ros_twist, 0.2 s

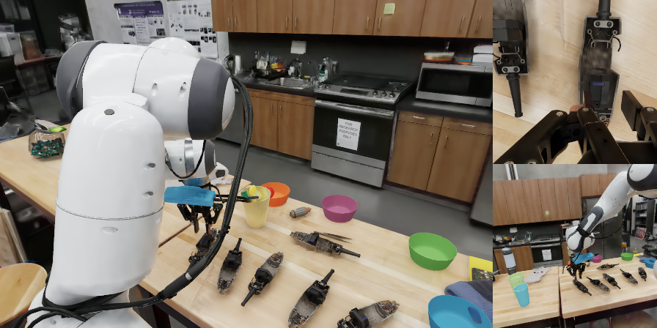R 484 250 77, -4 -2 -100, -29 96 0, 34. Camera -125 -305 676, 76 48 -43, 52 -85 -4

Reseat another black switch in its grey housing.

twist: {linear: {x: -0.001, y: 0.000, z: -0.004}, angular: {x: 0.01, y: 0.00, z: 0.02}}
gripper: {position: 0.034}
